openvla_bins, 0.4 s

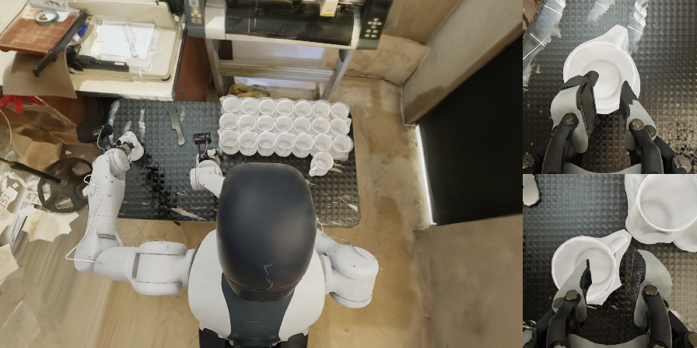R -211 -87 1160, -9 -42 90, 99 -12 4, 39. L -595 -129 1183, -25 -40 88, 91 -42 6, 19. Camera 1220, 1 -30 -95

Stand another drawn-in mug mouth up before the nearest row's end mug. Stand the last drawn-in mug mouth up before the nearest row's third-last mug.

128 128 128 128 128 128 85 111 130 128 123 124 132 42
